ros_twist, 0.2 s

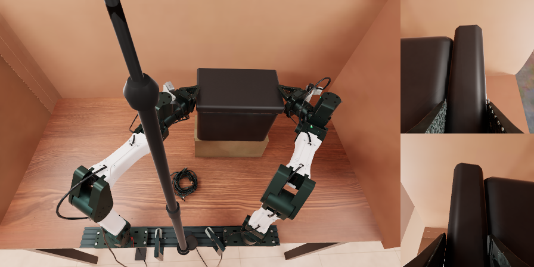R 436 -354 397, 83 55 -4, 5 -14 -99, 38. L 433 -43 398, 79 -62 -3, -4 -11 99, 37. Camera -166 -41 1002, 56 -2 -83, -1 -100 1

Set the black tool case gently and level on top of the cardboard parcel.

right_twist: {linear: {x: -0.003, y: 0.002, z: 0.007}, angular: {x: 0.00, y: -0.02, z: 0.01}}
right_gripper: {position: 0.000}
left_twist: {linear: {x: -0.001, y: 0.001, z: 0.008}, angular: {x: -0.01, y: 0.01, z: 0.00}}
left_gripper: {position: 0.000}
